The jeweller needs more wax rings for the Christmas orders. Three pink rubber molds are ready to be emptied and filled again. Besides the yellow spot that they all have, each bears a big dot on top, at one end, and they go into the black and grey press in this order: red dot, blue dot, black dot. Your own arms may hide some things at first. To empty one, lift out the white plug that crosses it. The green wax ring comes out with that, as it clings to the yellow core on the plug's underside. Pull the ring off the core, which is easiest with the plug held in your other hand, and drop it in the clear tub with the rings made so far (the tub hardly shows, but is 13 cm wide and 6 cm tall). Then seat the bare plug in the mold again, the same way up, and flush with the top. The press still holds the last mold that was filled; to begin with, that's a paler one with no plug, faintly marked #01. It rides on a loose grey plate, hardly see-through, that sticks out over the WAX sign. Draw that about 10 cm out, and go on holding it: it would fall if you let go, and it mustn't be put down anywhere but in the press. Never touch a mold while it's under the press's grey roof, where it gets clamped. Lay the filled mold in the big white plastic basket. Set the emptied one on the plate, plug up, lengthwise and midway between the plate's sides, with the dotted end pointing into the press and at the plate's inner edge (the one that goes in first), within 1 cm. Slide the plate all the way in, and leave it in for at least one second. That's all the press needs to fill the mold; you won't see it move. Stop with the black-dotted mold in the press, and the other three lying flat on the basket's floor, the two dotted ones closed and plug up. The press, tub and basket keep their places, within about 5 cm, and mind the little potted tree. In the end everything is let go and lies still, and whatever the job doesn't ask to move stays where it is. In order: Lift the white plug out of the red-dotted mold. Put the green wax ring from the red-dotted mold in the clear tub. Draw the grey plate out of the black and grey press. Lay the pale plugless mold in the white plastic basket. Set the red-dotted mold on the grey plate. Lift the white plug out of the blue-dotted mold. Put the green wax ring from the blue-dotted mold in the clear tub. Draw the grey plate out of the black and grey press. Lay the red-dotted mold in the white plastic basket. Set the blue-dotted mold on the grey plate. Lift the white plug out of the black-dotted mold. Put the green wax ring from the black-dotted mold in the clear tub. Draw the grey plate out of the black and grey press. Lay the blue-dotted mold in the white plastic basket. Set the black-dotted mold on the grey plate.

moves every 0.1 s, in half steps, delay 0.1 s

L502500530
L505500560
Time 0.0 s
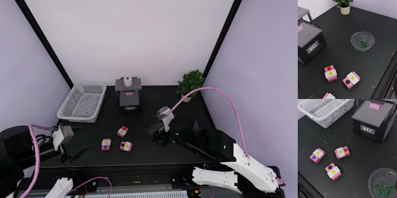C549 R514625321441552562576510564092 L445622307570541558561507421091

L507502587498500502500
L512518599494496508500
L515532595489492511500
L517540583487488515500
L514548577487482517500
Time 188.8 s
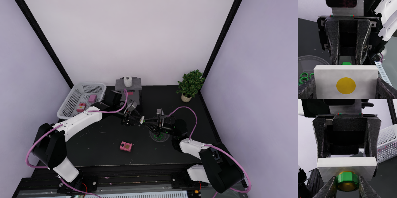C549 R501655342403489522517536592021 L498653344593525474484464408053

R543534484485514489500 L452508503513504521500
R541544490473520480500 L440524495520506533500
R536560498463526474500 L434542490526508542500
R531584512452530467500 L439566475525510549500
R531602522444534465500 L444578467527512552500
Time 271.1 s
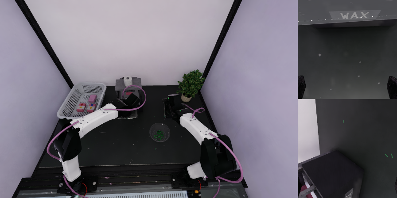C549 R536675386480568571514574434091 L474680373494586551600503508080

R506528508496490492500 L508496533506496498500
R507520512500492494500 L504500532504496500500
R505512514502492494500 L503508526
R501506512504490494500 L499508524
R495500510506490494500 L495508526
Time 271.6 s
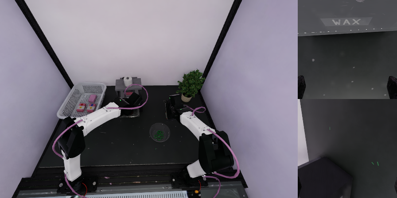C549 R539682386482573565516568428091 L477679377495585553600501508080

R491492510508490496500 L493506526
R489488509510490497500 L492504528
R489488509510490497500 L492506528
R489488509510490497500 L492508528
R489488509510490499500 L493508522
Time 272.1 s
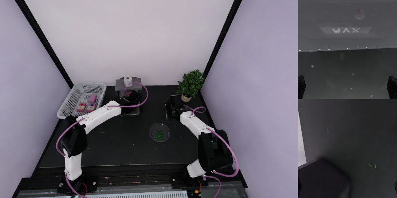C549 R539682386482574565516567428091 L477678381495584553600501509080

R489488509508490498500 L493510514
R489488509508490498500 L494510508
R491488510508492498500 L496508506
R491488510508494498500 L496510504
R491488510508494498500 L496508504
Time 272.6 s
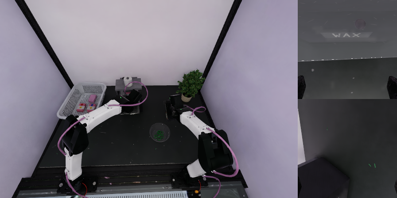C549 R539682386481574565518567428091 L477678382494584554600501509080

R491488510508494498500 L494510504
R491488510508494498500 L496510504
R491488510508494498500 L496510504
R491488510508494498500 L494510506
R491488510508494500500 L494510506
R494490508508496500500 L496508506
R494492506506498500500 L496510504
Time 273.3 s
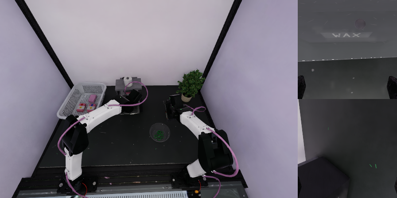C549 R538682387481572566520569430091 L477678382494584554600501509080

R496494504 L496508504
R496496502 L494510506
R498498502 L496510506
R496496502 L496510504
R498496502 L496510504
R498498502 L496510504
L496510506
R496498502 L496510506
R496498502 L496508504
R498498502 L496506504
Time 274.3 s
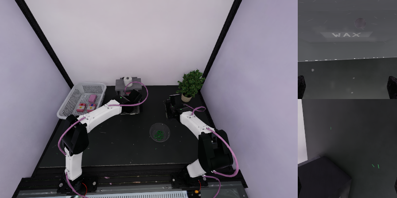C549 R538681387481572567520569431091 L477679382494584553600501509080

R498498502 L496504504
L496504504
L496504504
L496504504
L496504504
L498504502
hold
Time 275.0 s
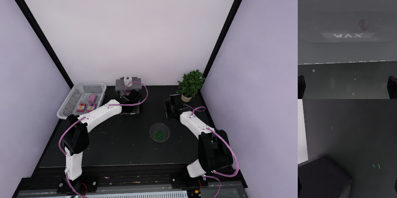C549 R538681387481572567520570431091 L476680383493585553600502510080

hold
hold
hold
L504516506496500500500
L505530512492502500500
L503530520492502500500
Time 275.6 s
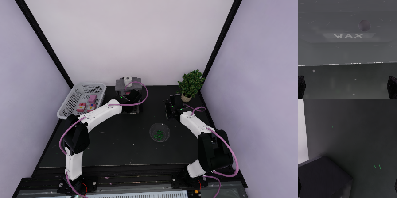C549 R538681387480571567520570431091 L476681384493585552600502510080

L497524522494502500500
L495508524
L497496524
L501494516
L501496512
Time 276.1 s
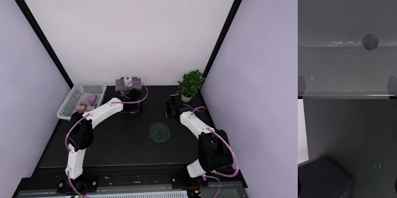C549 R538681387480571567520570431091 L475684387493587549599503510080

L501496510
L503496510
L503488490
L504480472
L502472456506500496500
L501464440506498496500
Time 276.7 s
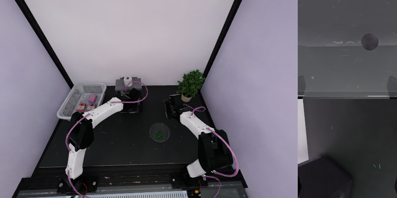C549 R538681387480571567520570431091 L474685386492588547599505509080

L505456450510498495500
L511438455512498493500
L505438454512496495500
L499438450510494497500
L495434446508494498500
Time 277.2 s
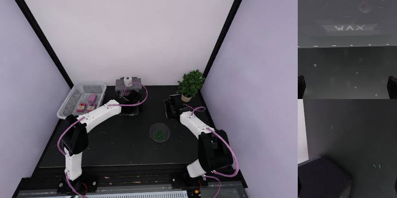C549 R538681387480571567520570431091 L475679379494586550600502508080

L494446456506496500500
L492462467504496500500
L491474479504496500500
L495476486506496498500
L497476488506496498500
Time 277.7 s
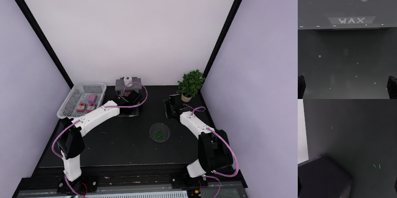C549 R538681387480571567520570431091 L475675375493586550600503509080

L497476488506496498500
L497476488506496496500
L499476490506498496500
L499474490506498496500
L499476490506498496500
L499476490506498496500
L499476490506498496500
L499476490506498496500
L499476490506498496500
L499478490506498498500
L501484490
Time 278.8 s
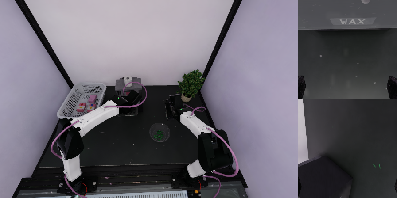C549 R538681387480571567520570431091 L475672374494585552600502510080

L500496492
L498508494
L498510496
L498510496
L498510496
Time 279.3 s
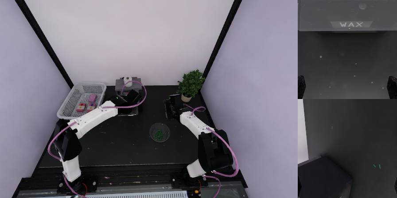C549 R538681387480571567520570431091 L475670374494584553600501510080

L498510496
L498510496
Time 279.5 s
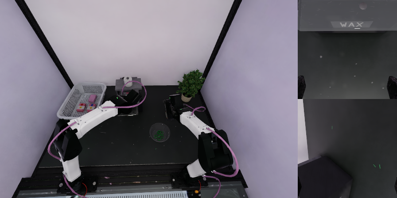C549 R538681387480571567520570431091 L475670374494584553599501510080

done
